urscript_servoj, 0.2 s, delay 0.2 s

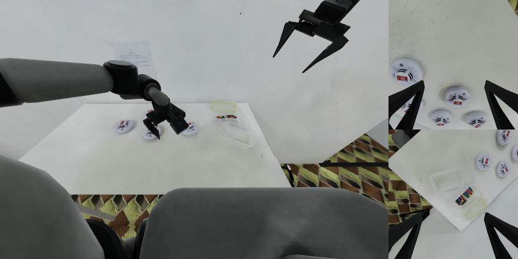R joints -87 70 -55 -90 31 -35 -99, 445 -219 383, -1 35 -94, 64 72 26, 90. L joints -81 73 -77 -126 -8 -4 -75, 384 164 158, 0 0 -100, -68 74 0, 89. Torso joints 689. Base. Camera 64 58 494, 70 1 -72, 0 -100 -1
servoj([-1.5185, 1.2302, -0.9557, -1.5655, 0.5450, -0.6060, -1.7333]) # right
rq_move(1) # right
servoj([-1.4078, 1.2776, -1.3496, -2.1963, -0.1316, -0.0630, -1.3060]) # left
rq_move(2) # left
set_torso([0.689])
set_base([0.000, 0.000, 0.0000])

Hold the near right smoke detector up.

set_base([0.019, 0.001, 0.0000])
